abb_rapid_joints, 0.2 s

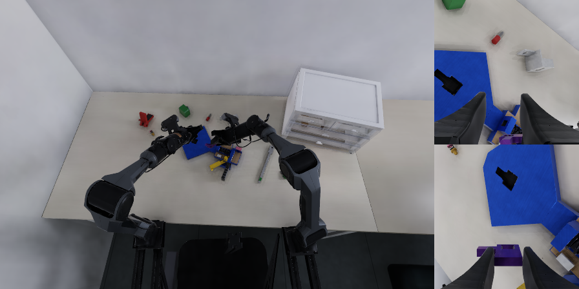R joints 20 121 -86 56 50 -16, 370 45 115, 2 71 -71, 15 -70 -70, 23. L joints -24 89 -49 -29 8 -15, 386 141 176, 67 -31 -67, 17 -82 55, 28. Camera -93 13 992, 46 2 -89, 3 -100 -1
T_ROB_R: MoveAbsJ [19.6,121.5,-86.2,56.2,50.1,-16.3], vmax, fine, tool0;
T_ROB_R: g_MoveTo 23.5;
T_ROB_L: MoveAbsJ [-23.6,88.9,-48.8,-29.2,7.7,-15.3], vmax, fine, tool0;
T_ROB_L: g_MoveTo 28.4;

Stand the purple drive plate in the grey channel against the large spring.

T_ROB_R: MoveAbsJ [19.7,120.3,-86.8,50.5,50.9,-19.6], vmax, fine, tool0;
T_ROB_R: g_MoveTo 12.2;
T_ROB_L: MoveAbsJ [-18.0,97.7,-60.1,-21.1,19.6,-21.2], vmax, fine, tool0;
T_ROB_L: g_MoveTo 29.3;
